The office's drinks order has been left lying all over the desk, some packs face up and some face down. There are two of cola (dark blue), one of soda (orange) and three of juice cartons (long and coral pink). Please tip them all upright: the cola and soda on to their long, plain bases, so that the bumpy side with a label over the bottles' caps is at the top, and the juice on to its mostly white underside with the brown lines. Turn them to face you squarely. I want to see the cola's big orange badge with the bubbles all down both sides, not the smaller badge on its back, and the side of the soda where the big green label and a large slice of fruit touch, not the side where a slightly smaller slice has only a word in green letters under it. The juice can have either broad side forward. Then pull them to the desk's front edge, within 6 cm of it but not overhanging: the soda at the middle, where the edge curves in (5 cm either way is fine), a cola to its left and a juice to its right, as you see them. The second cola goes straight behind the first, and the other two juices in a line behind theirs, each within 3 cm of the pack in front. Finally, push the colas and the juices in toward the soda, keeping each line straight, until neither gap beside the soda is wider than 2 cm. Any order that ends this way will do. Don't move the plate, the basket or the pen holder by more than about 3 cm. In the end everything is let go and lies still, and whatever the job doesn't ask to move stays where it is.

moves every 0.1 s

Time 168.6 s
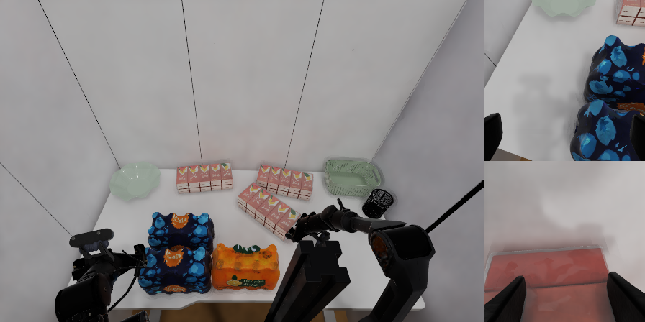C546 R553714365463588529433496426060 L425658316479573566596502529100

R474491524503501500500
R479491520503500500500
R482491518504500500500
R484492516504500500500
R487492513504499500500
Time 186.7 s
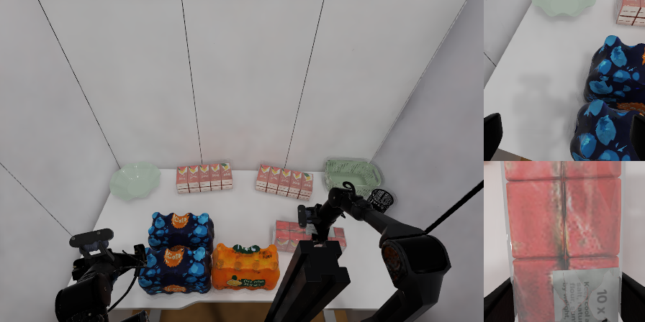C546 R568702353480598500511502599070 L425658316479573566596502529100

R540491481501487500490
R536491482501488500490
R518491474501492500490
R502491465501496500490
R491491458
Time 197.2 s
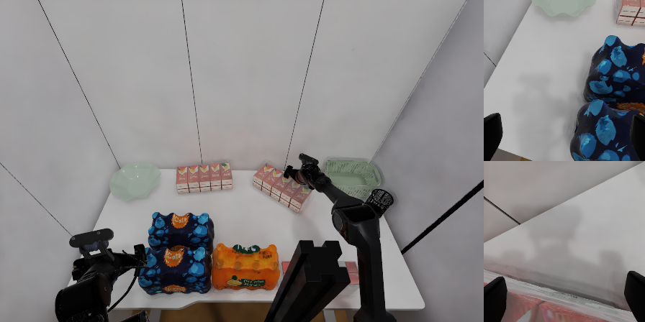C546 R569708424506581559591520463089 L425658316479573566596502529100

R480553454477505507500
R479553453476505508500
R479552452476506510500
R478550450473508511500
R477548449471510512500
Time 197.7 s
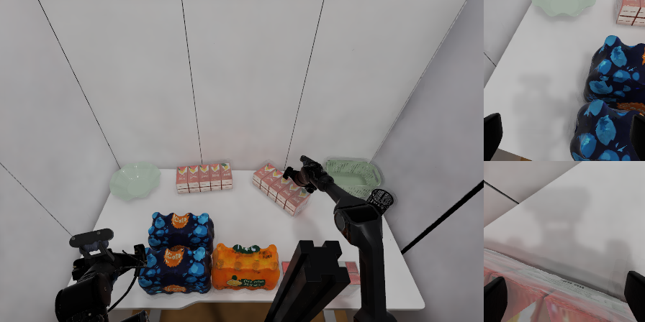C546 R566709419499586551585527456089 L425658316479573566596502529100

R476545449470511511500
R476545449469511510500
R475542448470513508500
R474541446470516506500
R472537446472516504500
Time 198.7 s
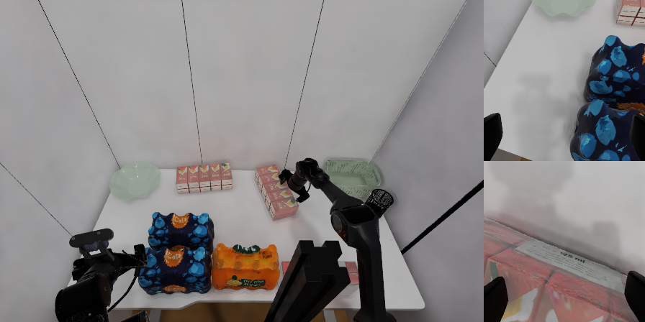C546 R557709406495596529558527423089 L425658316479573566596502529100

R498530474484498499500
R505528479484498499500
R510528481484498499500
R514527484486498498500
R515526486487499498500
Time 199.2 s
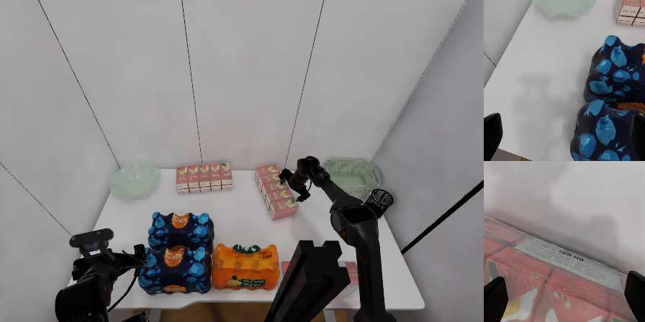C546 R557709406492597525560524424089 L425658316479573566596502529100

R515526486488500498500
R517519488488501497500
R520512490489501497500
R519513490490502497500
R515514490491502498500
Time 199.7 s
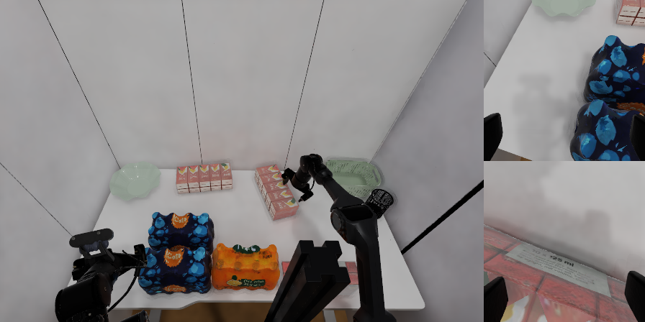C546 R560708406493598520560520423089 L425658316479573566596502529100

R510515491493501498500
R507514492494501498500
R507515492494501498500
R507515492494501498500
R507514492494501499500
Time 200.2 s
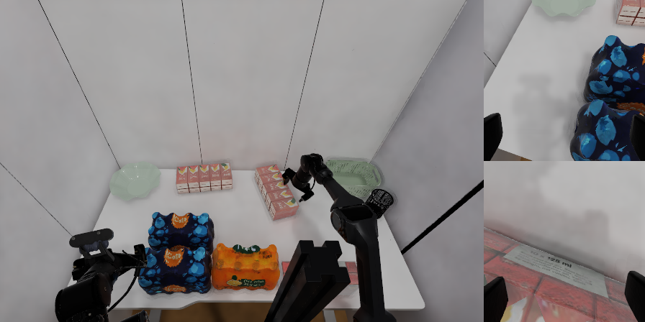C546 R561708406493598519560519422089 L425658316479573566596502529100

R507513492495501499500
R506513493495501499500
R506513493495501499500
R505512493495500499500
R505512493495500499500
R505512493495500499500
R505512493495501498500
R505512493496501498500
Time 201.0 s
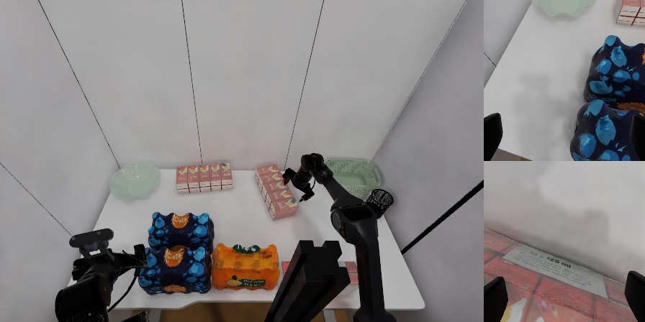C546 R561708406493598519560519422090 L425658316479573566596502529100

R505512493496501499500
R505512493496501499500
R505512493496501498500
R505512493496501498500
R505512493496501499500
R507493494498500499500 L504488515498507500490
R509473495500500499500 L509476530496514501490
R519449488504498499510 L518466551494523502495
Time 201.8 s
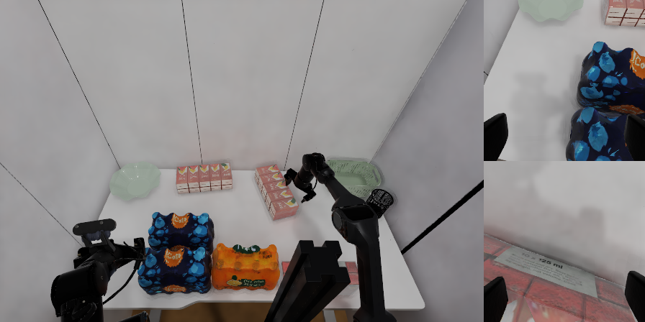C546 R563708405494598516560517422090 L427655320484574566598502522091

R525425485509495499510 L523462565494526503500
R528407482516492499505 L529468573494527504500
R529400479520490499500 L535475576494529504500
R530406469520489498500 L544485576495529503500
R531413462519488497500 L549492574495529503500
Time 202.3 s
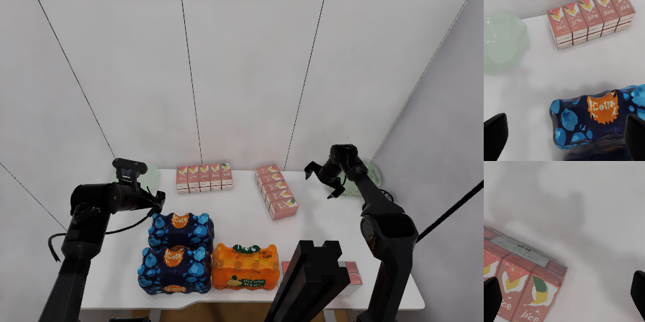C546 R579680390497597523568519429099 L440643353507580559597507479091

R530421454520488496500 L556503570495528502500
R529426448520488495500 L560508566496528502500
R526433441521488493500 L565516559496527502500
R523438439522487492500 L568521554497526502500
R520448433522487490500 L571527547497525502500
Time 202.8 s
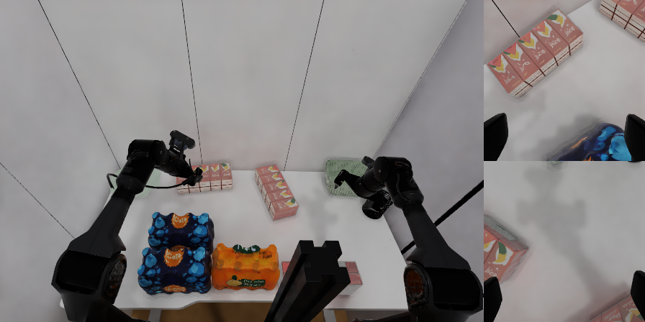C546 R592660366500594535578522442099 L463647378523584549584508447091

R518456430523487488500 L572531542497525502500
R514468427523487486500 L574536534498524502500
R511477425523487484500 L575539527498524501500
R507492426522487482500 L576543519498523501500
R504503428522487479500 L576545515498523501500
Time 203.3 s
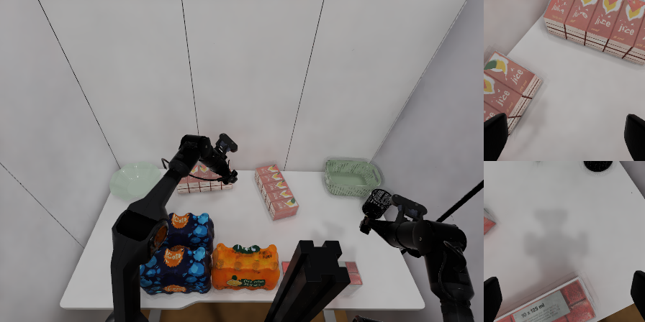C546 R600654331510585551590515459099 L493664393535586536562507422091

R500508445520489481500 L575548507498523501500
R497508462518491483500 L574551501498522501500
R496498485515494490500 L570555493499521500500
R497489499513496494500 L567558489499520500500
R499483506512497496500 L548551490500515499500
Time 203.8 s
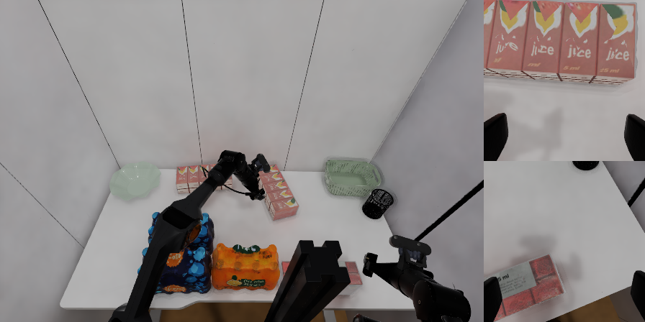C546 R600663312519578560595502468099 L521688394542588521535505407091

R498482507512497497500 L531543494501509499500
R498482508512497498500 L515523498501504499500
R498482508512498498500 L507509500
R499485506509499499500 L505501499
R499490504506500500500 L505498498
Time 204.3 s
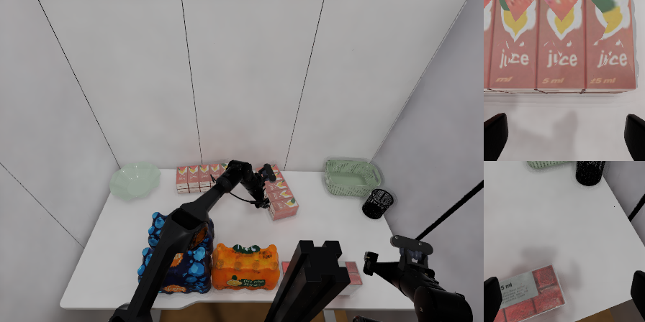C546 R600660313519572566596502471099 L528700393543588518528505404091

R499493502504500500500 L505498498
R499495501 L505498498
R499497501 L504498499
R499498501 L503499499
L502499500
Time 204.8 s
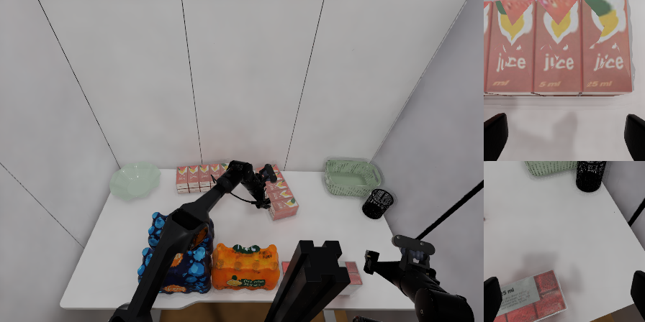C546 R600658314520570568595502470099 L529700392544588517528505404091

hold
hold
hold
hold
hold
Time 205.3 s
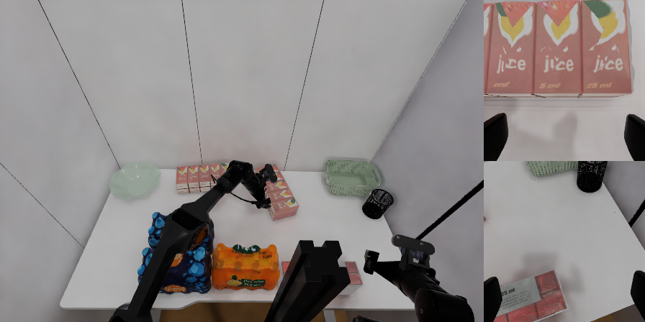C546 R600658314519570568596502471099 L529699392544588517528505404091

hold
L502514500
L504529500
L505539499
L504543497
